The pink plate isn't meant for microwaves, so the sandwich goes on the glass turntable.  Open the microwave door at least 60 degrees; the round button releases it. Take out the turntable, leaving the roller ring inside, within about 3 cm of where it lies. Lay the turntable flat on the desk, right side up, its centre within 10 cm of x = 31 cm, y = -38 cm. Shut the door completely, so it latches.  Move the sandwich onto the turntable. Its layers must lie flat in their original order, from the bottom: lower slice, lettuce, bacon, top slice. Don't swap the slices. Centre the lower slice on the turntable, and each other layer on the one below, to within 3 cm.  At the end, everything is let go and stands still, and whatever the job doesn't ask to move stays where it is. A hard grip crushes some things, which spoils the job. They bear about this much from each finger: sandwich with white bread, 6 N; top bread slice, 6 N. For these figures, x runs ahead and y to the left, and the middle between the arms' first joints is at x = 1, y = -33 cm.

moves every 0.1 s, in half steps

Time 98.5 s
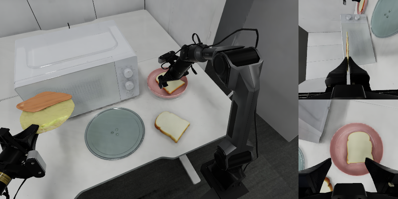C551 R525661414475593526578504562099 L422619320515514598497599486003

R505516509492486493500
R505514509494488493500
R505516509494488493500
R505516509494488493500
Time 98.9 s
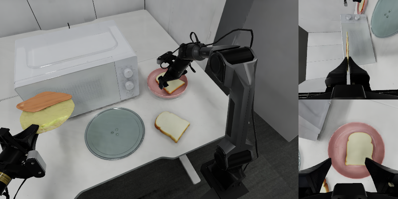C551 R524663415476595522573503568099 L422619320515514598497599486003

R505516509494486493500
R506516507494488493500
R506510502495492496500
R506506500
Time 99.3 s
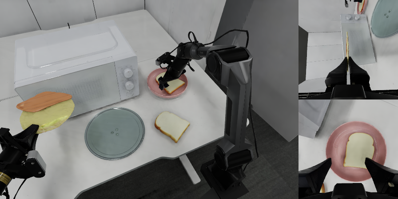C551 R524665417477596518568502573099 L422619320515514598497599486003

R507502499
R506502500
R507502499
R505502498
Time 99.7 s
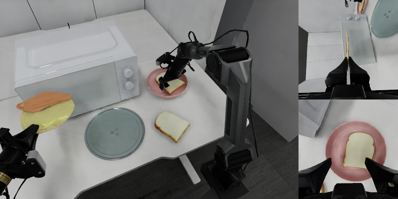C551 R524665417477596518568502574099 L422619320515514598497599486003

R504502500
hold
hold
hold
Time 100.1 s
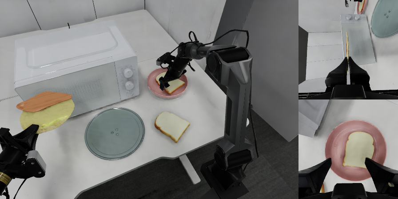C551 R525666417478596517568503573099 L422619320515514598497599486003

hold
R499512497503500497500
R499526497507498494500
R497536497507496492500
R497544492507494492500
R495532491504494495500
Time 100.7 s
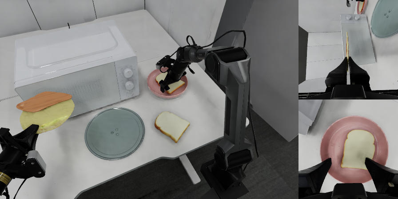C551 R526670417481596520567498574099 L422619320515514598497599486003

R490520487503496497500
R488512482
R486508477
R486504477
